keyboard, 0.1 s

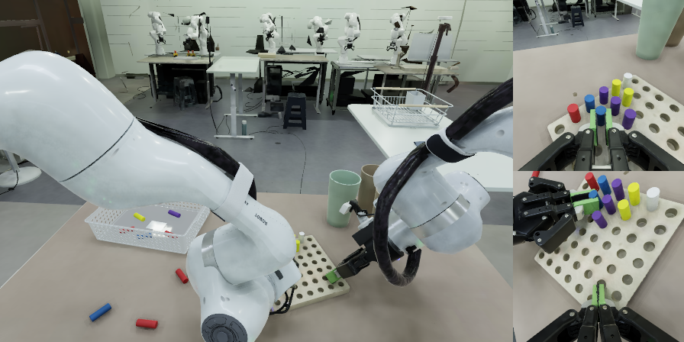R 182 534 478, -65 76 7, 53 38 76, 0. L 59 530 552, 29 38 88, 95 -1 -31, 12. Camera 565, 1 48 88, 100 -1 0

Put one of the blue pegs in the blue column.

L> r1 z12
